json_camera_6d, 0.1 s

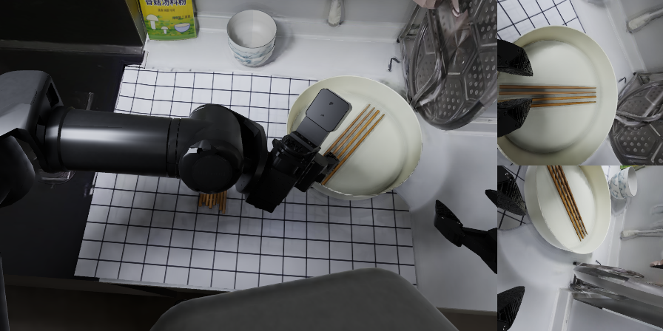R 387 53 672, -15 -53 83, 98 -19 5, 92. L 141 -31 710, 44 -19 88, 75 62 -25, 29. Camera 771, 0 -38 -93
{"right": {"position": [0.387, 0.053, 0.672], "rotation": [-0.131, -0.824, -0.551, 0.980, -0.191, 0.052], "gripper": 0.092}, "left": {"position": [0.141, -0.031, 0.710], "rotation": [0.497, -0.763, -0.414, 0.746, 0.619, -0.245], "gripper": 0.029}}

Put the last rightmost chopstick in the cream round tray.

{"right": {"position": [0.387, 0.053, 0.672], "rotation": [-0.131, -0.824, -0.551, 0.980, -0.191, 0.052], "gripper": 0.092}, "left": {"position": [0.116, -0.006, 0.692], "rotation": [0.494, -0.764, -0.415, 0.745, 0.618, -0.250], "gripper": 0.030}}
